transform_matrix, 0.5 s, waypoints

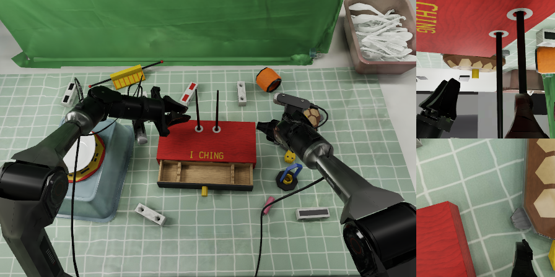R 398 -212 103, 42 -11 -90, -28 -96 -1, 38. L 437 57 136, 20 -80 -57, 96 26 -2, 23. Camera 6 -30 848, 45 2 -89, 2 -100 -2
right matrix: 0.863 -0.282 0.418 0.398 -0.260 -0.959 -0.109 -0.212 0.432 -0.014 -0.902 0.103; gripper: 0.038
left matrix: -0.168 0.965 0.203 0.437 0.545 0.262 -0.796 0.057 -0.821 -0.023 -0.570 0.136; gripper: 0.023

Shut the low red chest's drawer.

right matrix: 0.862 -0.275 0.425 0.357 -0.253 -0.961 -0.108 -0.152 0.438 -0.015 -0.899 0.113; gripper: 0.039
left matrix: -0.154 0.968 0.198 0.434 0.549 0.251 -0.797 0.057 -0.821 -0.014 -0.571 0.141; gripper: 0.024
